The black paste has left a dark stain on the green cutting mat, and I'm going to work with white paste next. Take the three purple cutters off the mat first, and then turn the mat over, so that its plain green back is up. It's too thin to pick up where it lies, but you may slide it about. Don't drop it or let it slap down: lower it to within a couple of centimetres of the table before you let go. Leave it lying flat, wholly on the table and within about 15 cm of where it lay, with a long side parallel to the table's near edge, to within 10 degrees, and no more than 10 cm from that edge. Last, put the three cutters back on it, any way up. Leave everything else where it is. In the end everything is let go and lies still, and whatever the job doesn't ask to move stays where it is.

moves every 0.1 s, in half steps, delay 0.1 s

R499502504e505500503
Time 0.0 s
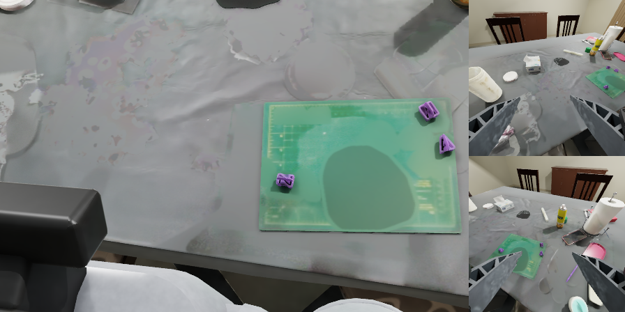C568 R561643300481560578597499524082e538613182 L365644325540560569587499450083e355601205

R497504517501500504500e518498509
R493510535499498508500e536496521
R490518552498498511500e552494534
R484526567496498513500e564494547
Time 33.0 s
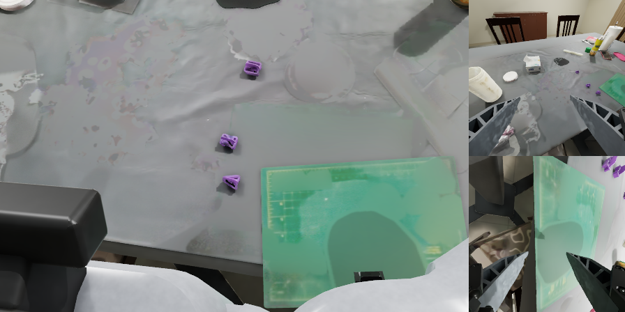C568 R511712273499585553498447585063e562613279 L365644325540560569587499450083e355601205

hold
hold
R499508508
R499518516
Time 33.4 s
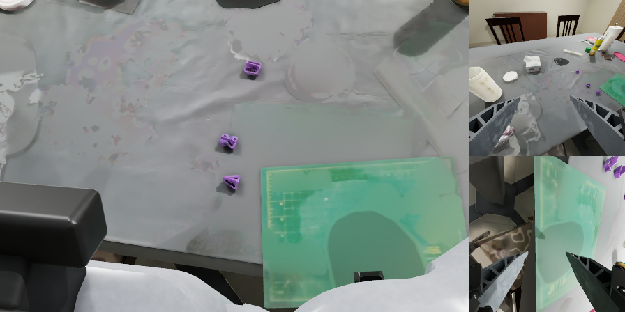C568 R510712273499585553498447585063e562613280 L365644325540560569587499450083e355601205

R501524520
R501524518
R501522518e498508500
R499522520e498508500
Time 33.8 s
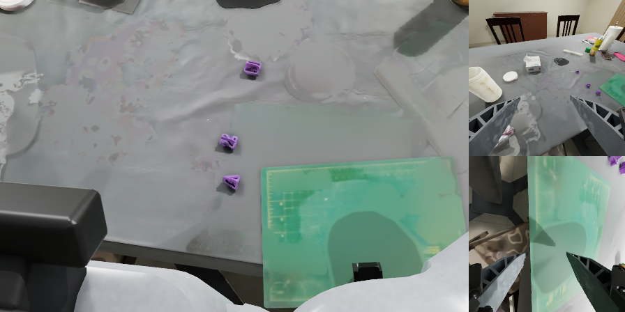C568 R510717277499585553498447585063e561614281 L365644325540560569587499450083e355601205

R502514514
R501506504500500500460
R500502498500500500460
R500502500500500500460
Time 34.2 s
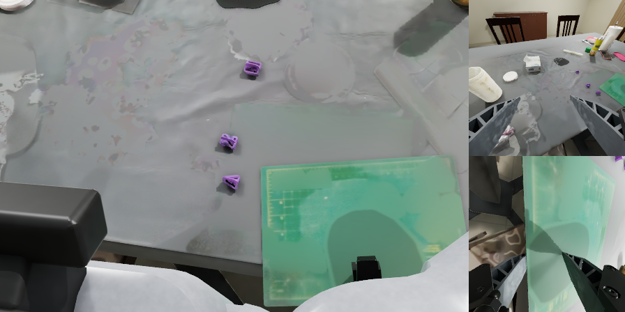C568 R510719279499585553498447585047e561614281 L365644325540560569587499450083e355601205

R501504496498500500460
R501504496498500500460
R503502495498500498460
R504496497
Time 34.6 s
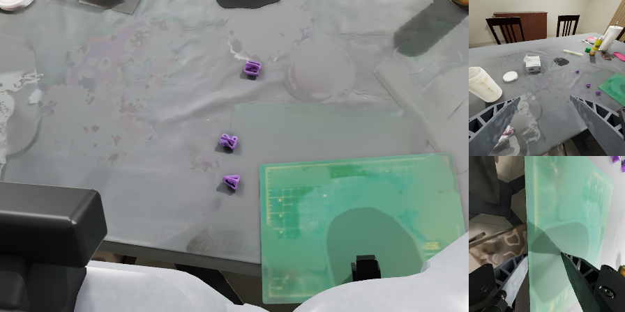C568 R510719280498584554498446584045e561614281 L365644325540560569587499450083e355601205

R502488498
R502480500
R502476502500502500460
R503474504500502500460
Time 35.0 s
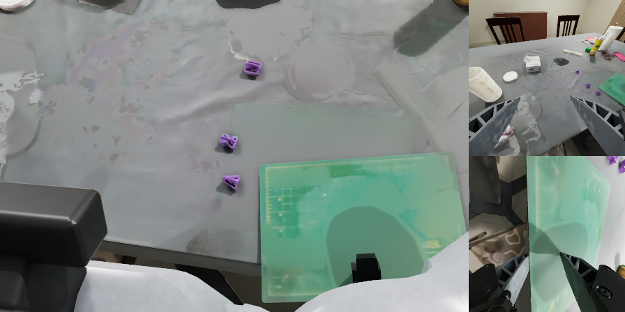C568 R510716280499585553498447585041e561612281 L365644325540560569587499450083e355601205

R501470506502500500461
R501480518502500500463
R500492528500500500466
R501498532500500500467e484480527
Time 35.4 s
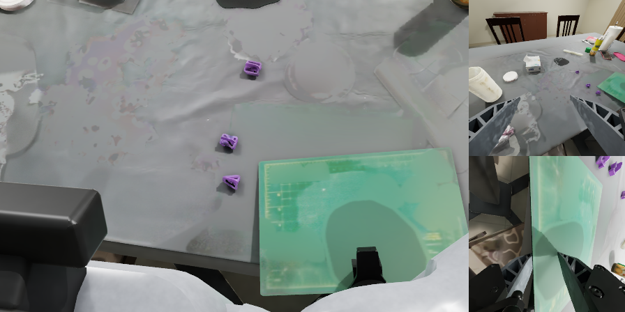C568 R510712282499585553498447585034e562607282 L365644325540560569587499450083e355601205

R501498530500500500468e482482529
R501500530500500498468
R501500530
R502502528
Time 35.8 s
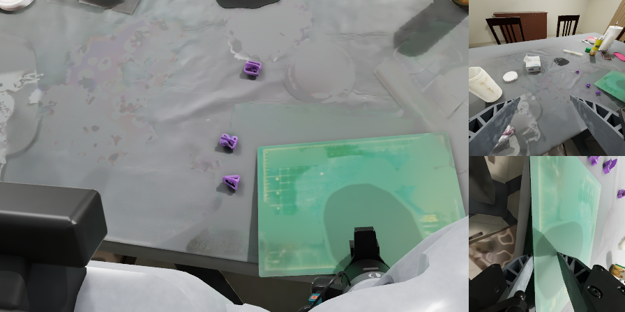C568 R510711288499585553498447585032e560603286 L365644325540560569587499450083e355601205

R502502526
R502500528
R503500530e485480519
R503500530e483480519
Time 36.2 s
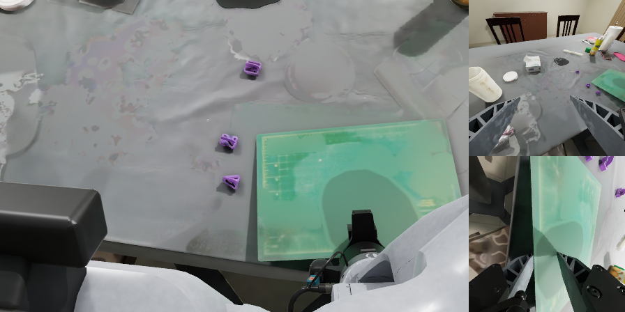C568 R509711294499585553498447585032e558600288 L365644325540560569587499450083e355601205

R503500530
R503500530
R502500528
R502500526
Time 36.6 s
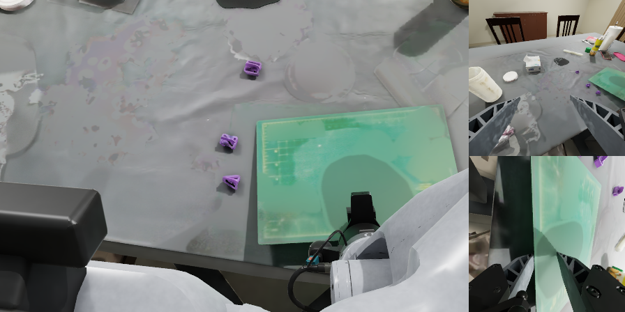C568 R509711300499585553498447585031e556597290 L365644325540560569587499450083e355601205

R500502528
R501502530
R503500530
R502500528
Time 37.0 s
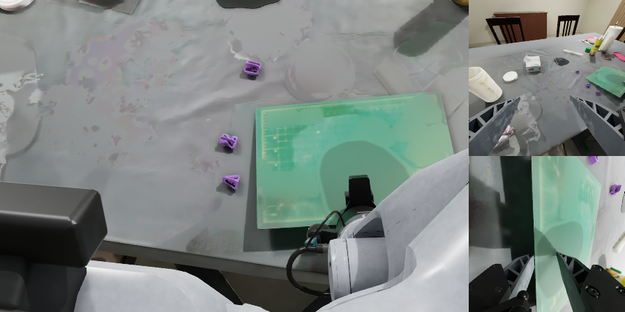C568 R509711305499585553498447585030e554594292 L365644325540560569587499450083e355601205

R502500528
R502500526
R502472514492500499490
R503444504482500501490
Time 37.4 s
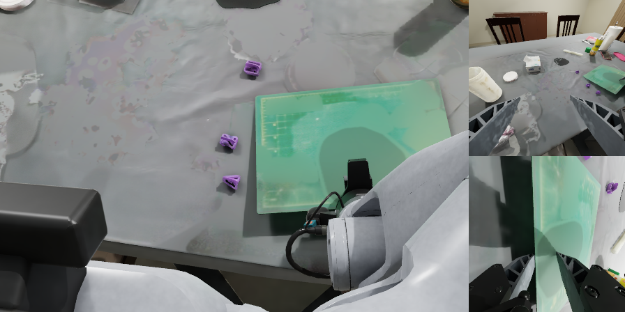C568 R509710311499585552498448585029e553589292 L365644325540560569587499450083e355601205

R502420512478500499490
R500410528478500499490
R498398551486500498490
R500392563494498499475
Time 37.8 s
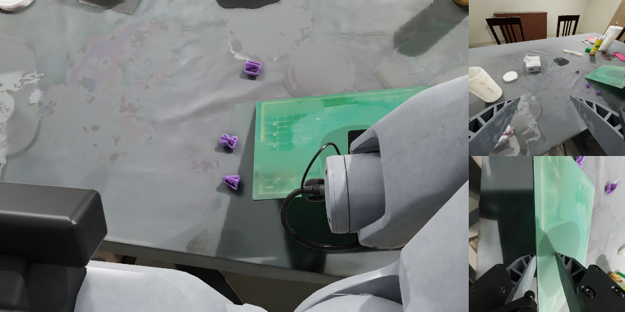C568 R509696311499594534499466594024e549568286 L365644325540560569587499450083e355601205

R500398551500498500479
R501406534502500498483
R499412520500500498487
R497412521502498500490
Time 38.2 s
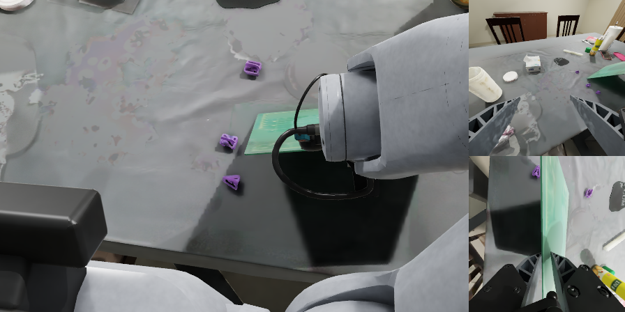C568 R510677318500595530498470595009e545551273 L365644325540560569587499450083e355601205

R499434516500506500493
R502458512496516501500
R502468514496518501500
R502470514496518499500
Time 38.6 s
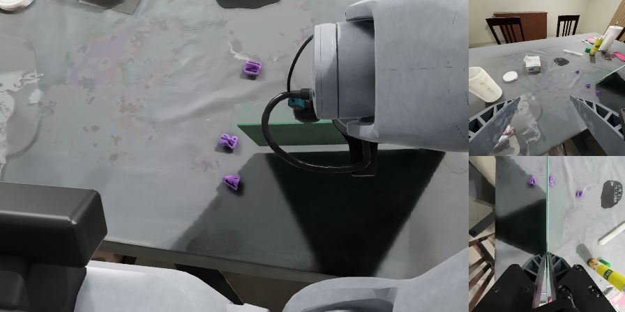C568 R510666319501597526505474596002e542544265 L365644325540560569587499450083e355601205

R502480512500508498500
R500490510
R501496506
R501498504
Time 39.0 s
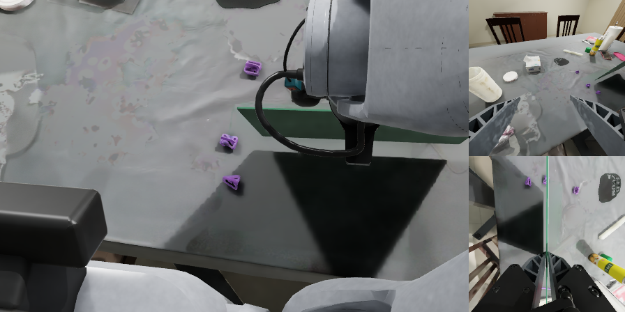C568 R510663321503597524511476596002e541543264 L365644325540560569587499450083e355601205

R499498504
R499498504
R499498504
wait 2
R503496504492516503499
R503494506485530504499
R506494509482532503499
R505496507482532503499
R505498507483532505499
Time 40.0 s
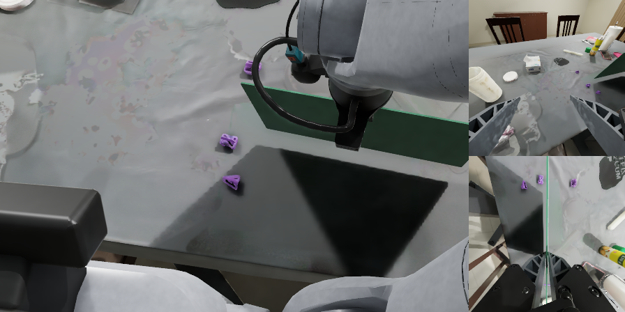C568 R510661322504599514530486594002e540544267 L365644325540560569587499450083e355601205

R503500508483530507499
R503500508483532509499
R505502505482534511499
R505504505482534511499
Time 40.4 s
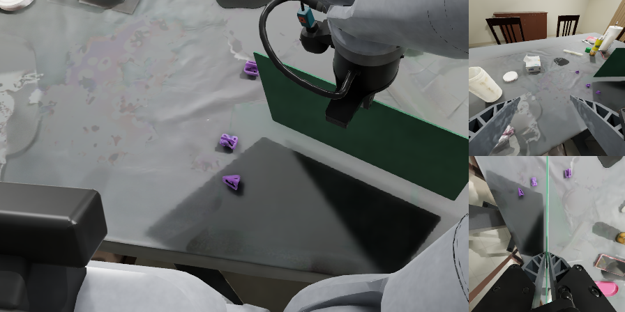C568 R511661323500600501552499586002e540545271 L365644325540560569587499450083e355601205

R505506505483534511499e485504523
R503506506484532513499e483502521
R507506507484532513499
R507510507484534515499
